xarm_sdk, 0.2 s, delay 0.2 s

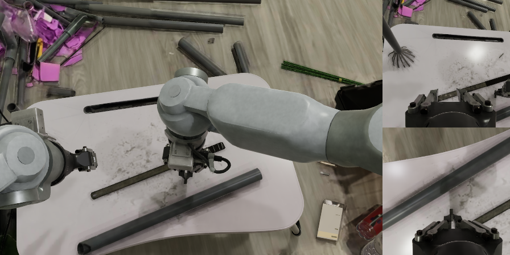R 554 11 10, 1 2 -100, 26 96 2, 5. L 556 203 136, 38 -18 -91, -2 -98 18, 36. Camera 138 68 981, 48 -8 -87, -16 -99 0
right.set_servo_cartesian([554.4, 11.3, 9.6, 179.0, 0.3, 164.8])
right.set_gripper_position(44)
left.set_servo_cartesian([555.6, 203.3, 135.9, 168.6, -22.2, 3.0])
left.set_gripper_position(316)

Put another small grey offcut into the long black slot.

right.set_servo_cartesian([617.4, -7.7, 23.0, 170.5, 1.9, 142.1])
right.set_gripper_position(0)
left.set_servo_cartesian([555.8, 203.2, 136.0, 168.7, -22.1, 2.9])
left.set_gripper_position(327)
